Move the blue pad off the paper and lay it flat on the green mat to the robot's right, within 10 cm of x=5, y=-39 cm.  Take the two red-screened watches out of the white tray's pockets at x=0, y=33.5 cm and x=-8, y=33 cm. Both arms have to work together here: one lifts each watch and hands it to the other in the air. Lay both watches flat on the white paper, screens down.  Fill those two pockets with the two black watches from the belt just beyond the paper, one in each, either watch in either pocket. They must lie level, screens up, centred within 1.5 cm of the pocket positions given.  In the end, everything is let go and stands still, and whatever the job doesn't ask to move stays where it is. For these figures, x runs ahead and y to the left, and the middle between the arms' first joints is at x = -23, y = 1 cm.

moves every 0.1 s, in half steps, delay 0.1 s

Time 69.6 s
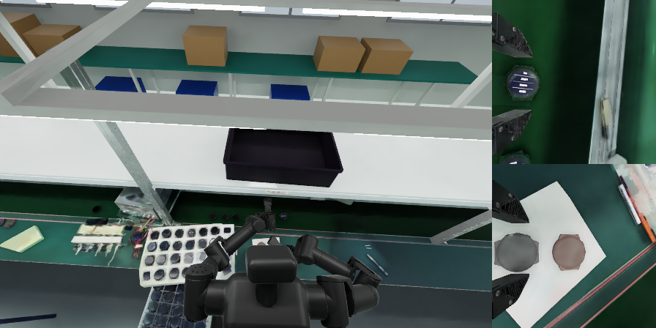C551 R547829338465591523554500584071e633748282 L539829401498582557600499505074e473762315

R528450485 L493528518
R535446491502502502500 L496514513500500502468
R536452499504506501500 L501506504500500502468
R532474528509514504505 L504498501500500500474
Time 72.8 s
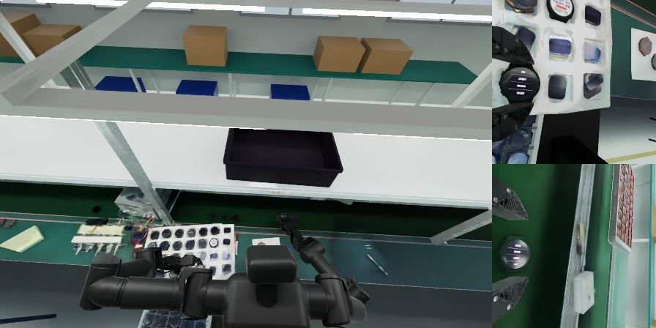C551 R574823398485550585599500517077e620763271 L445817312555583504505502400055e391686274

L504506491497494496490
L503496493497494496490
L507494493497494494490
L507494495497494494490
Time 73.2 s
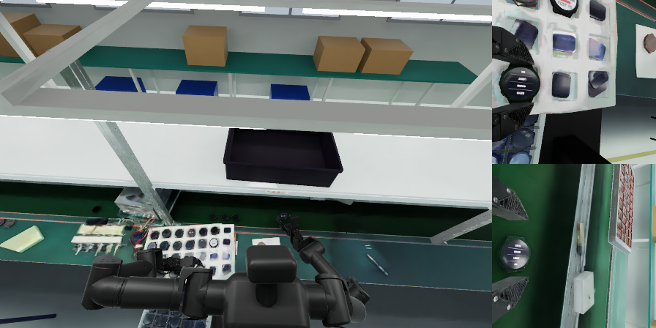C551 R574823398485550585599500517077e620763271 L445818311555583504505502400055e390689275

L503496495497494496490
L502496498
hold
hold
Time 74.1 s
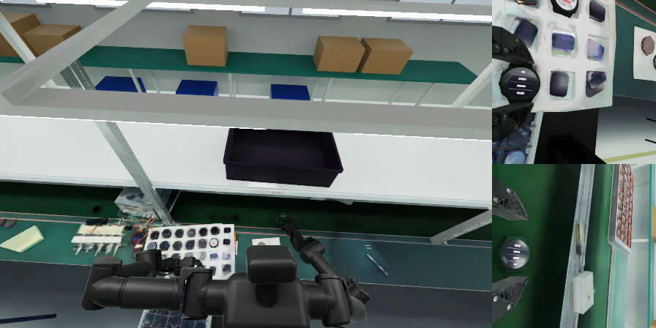C551 R574823398485550586598500517077e620763271 L445818311556582505508501400055e390689274

R510540500 L498518498
R503542518 L498512498
R499534535 L500506498
R496516531 L500502498500502500514
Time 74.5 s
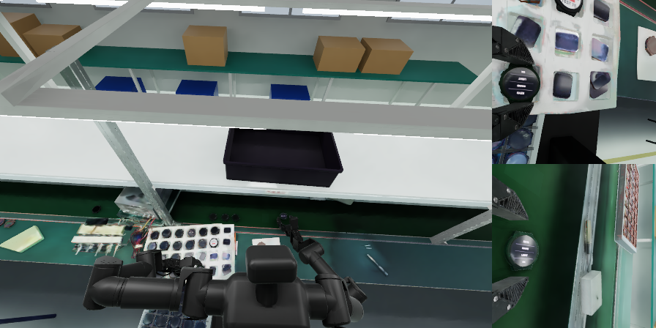C551 R575830401485550585598500517077e617765272 L444820311556582505508501400055e390691275

R499508516 L502500498500502500511
R499502506500502500464 L502500498500502500509
R500500502500500500464
R500500500500500500471 L500488498
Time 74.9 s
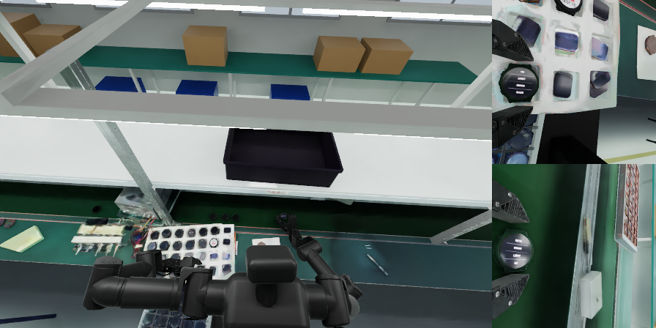C551 R574831403485550585599500517056e615766275 L444820311556582505507501400065e390690274

R502500500500500500487 L500476500
R502500500500500500487 L503448504
R502500500500500500487 L508426509500498500500
R502490500 L532432527501490504500
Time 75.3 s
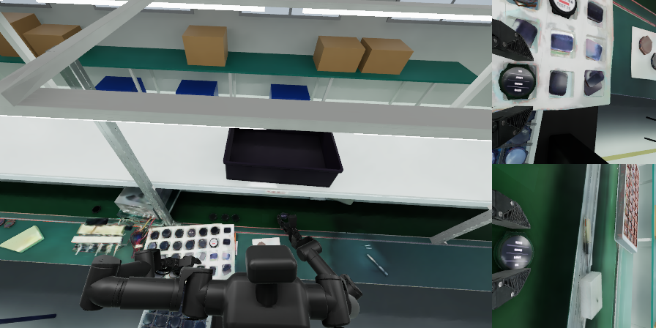C551 R574831403485550585599500517056e616765275 L445811311556582504508500400065e391684274

R500478500 L553452543501484506500
R493454495 L578460554501482506506
R486438490502498500490 L583464561502482508506
R447442467506488497490 L591462562503482507507e495520517
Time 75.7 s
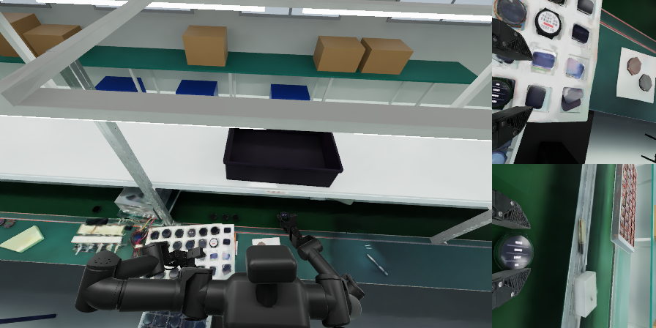C551 R573823403485550585598500517056e617764274 L456804321550586511522500403069e392681274

R412456446505482495490 L594462563503480507500e488548525
R382468425505476493490e491510465 L593462560502482508500
R373466421507474493490e485512466 L594460563503482507500
R368468417507474495490 L595458571505482507500
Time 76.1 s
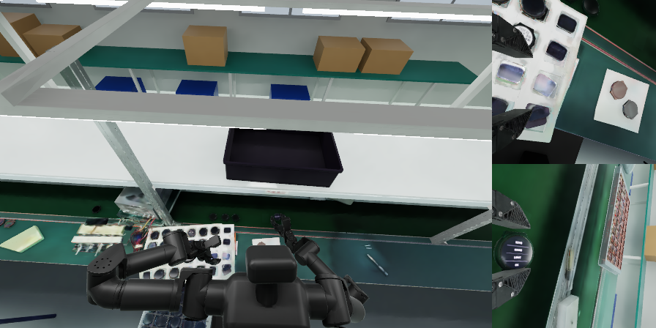C551 R553814391475546585595493531056e618764270 L473798332540590518538501408073e392698281

R370468419507474495490 L598456573507482505500
R368468417507472493490 L599454579507480505500
R368466417507472493490 L599452581507482505500
R369462421507474495490e464522495 L594456578502480508500e595528653
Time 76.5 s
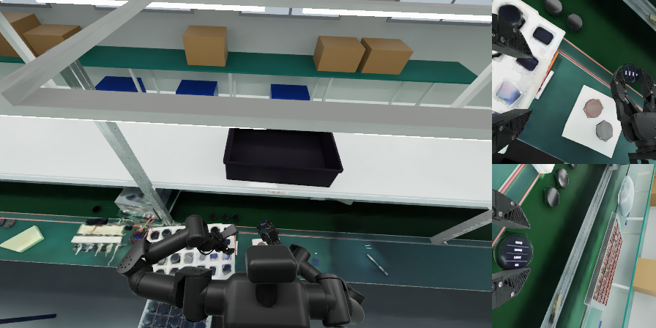C551 R528808375463544582587485548056e615766268 L488792343534591525551505414073e402729300

R372460425507474495490e456524496 L600458576500478512500e597488654
R398470438506480497490 L581482572500482512500e583480623
R426480455504486497490 L558510556502488510500e564488577
R466488480502494500490 L526522530501494506500
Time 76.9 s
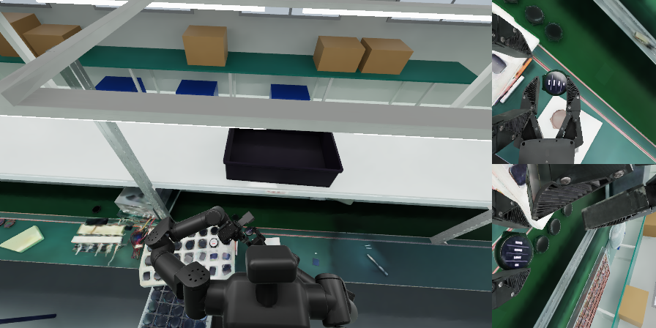C551 R508803363453542578579479558056e610769268 L504789356525592529561508421073e415732320

R484492493 L512522512
L503512506
L502506500
hold
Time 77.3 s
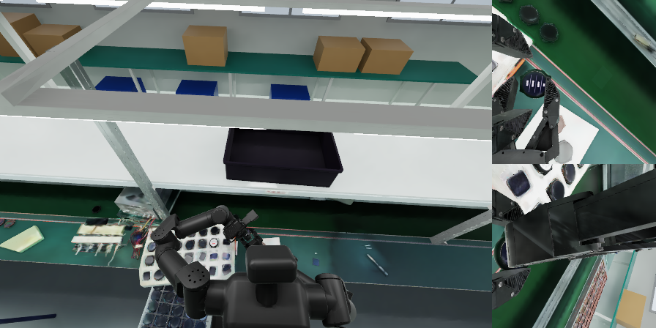C551 R506802362452542577578480559056e608770268 L506791358524592530561509422073e419732323

hold
L500510502
L503518504
L510536508
L515552515
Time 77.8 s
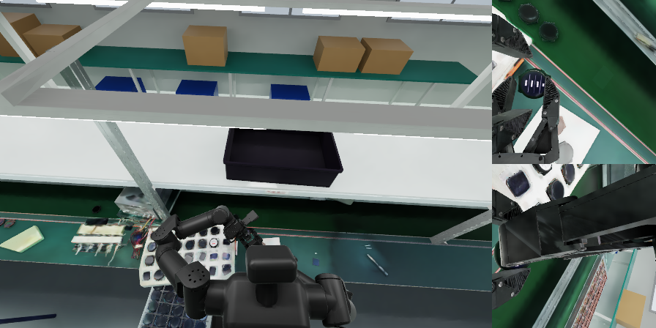C551 R506802362452541578578480559056e608770268 L507795359524592530561510421073e420734322

L513554514
L510548510e513512502
L507528507e505498505
L502510502
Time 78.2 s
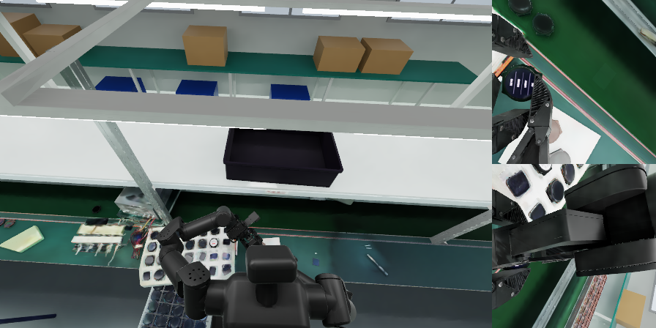C551 R506802362452541578578480559056e608770268 L509804361524593529561509421073e422738322

L500500502500500500469
L500500502500500500469
L498500502500500500476
L500500500498500500489
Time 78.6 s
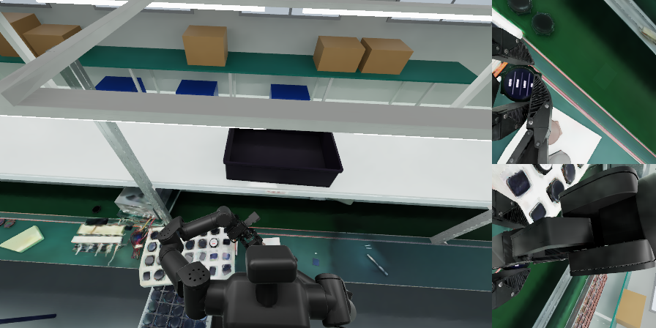C551 R506802362453541578578480559056e608770268 L509804361524593529561509421054e422737323

R500498500500500500523 L500500500498500500489
R500498500500500500523 L500500500500500500489
R502500498500500500519 L500498500
R505502495500500498508 L500496498
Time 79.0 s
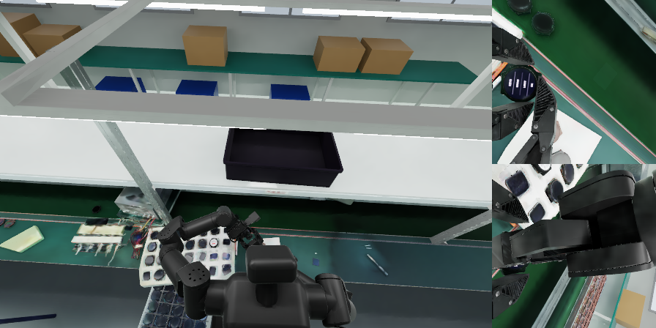C551 R506801362452541578578480559076e610769267 L509804361524593529561509421054e422736323

R527504468 L495464493e489472508
R546508442 L492434489e484456513
R555514438498500500507 L472446491502492502490
R555510447498502500506 L456474484498484500490
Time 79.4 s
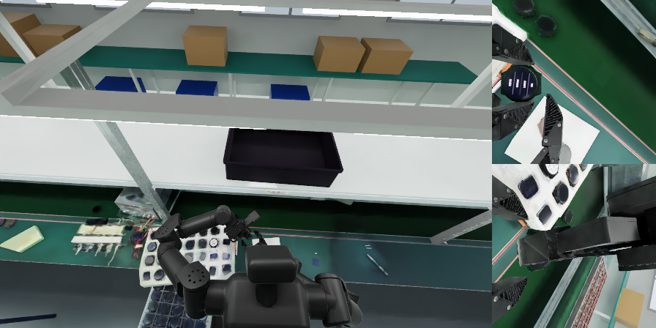C551 R513802354452541578578480559079e617765263 L507795359524593529563508423054e418732321

R583494476494508501513 L414510466492466502490
R607482498490514502510 L383528455490450500490
R636470517490518502514e570430460 L363538445486444501490
R646468517491520504510e573416457 L362538441486444501490
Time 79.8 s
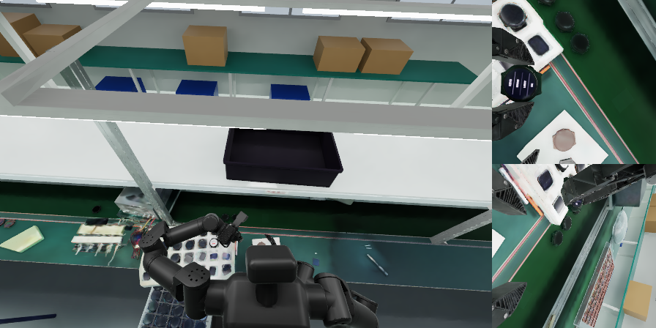C551 R532799352457544579583485553092e630753256 L487799351515595529584504445054e405726308

R652466516491522504514 L364538441486444503490
R651468514488522502510 L362540439486444503490
R650468516490520500508 L362540441486444501490
R650468516490518500505 L360540439484444503490
